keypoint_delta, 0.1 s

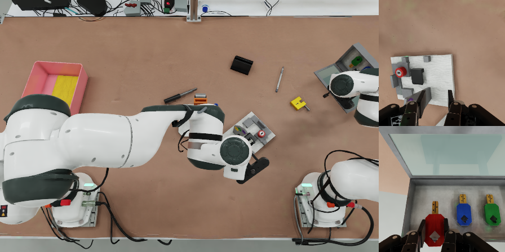R 752 816 506, 76 54 37, -45 3 89, 30. L 193 871 225, 24 94 24, -78 34 -53, 36. Camera 1036, 0 93 36, 100 0 0

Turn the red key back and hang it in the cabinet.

R514512501482506527509503474 L500500500504499502497502498
